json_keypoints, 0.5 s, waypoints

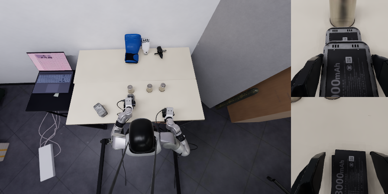R 231 -208 59, 81 -7 -58, -8 -100 0, 60. L 328 103 53, 80 -3 -59, -4 -100 -1, 63. Camera 0 -15 1006, 35 -2 -94, -6 -100 0
{"right": {"points": [134.1, -200.6, 129.0, 234.6, -168.5, 59.2, 228.1, -248.4, 59.0]}, "left": {"points": [231.7, 107.0, 123.8, 326.4, 61.7, 52.4, 330.1, 144.5, 52.9]}}

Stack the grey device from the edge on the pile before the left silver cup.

{"right": {"points": [134.2, -200.5, 128.9, 234.4, -168.5, 58.7, 228.4, -247.9, 59.2]}, "left": {"points": [233.1, 106.7, 125.9, 329.3, 67.3, 55.9, 331.9, 139.8, 56.3]}}
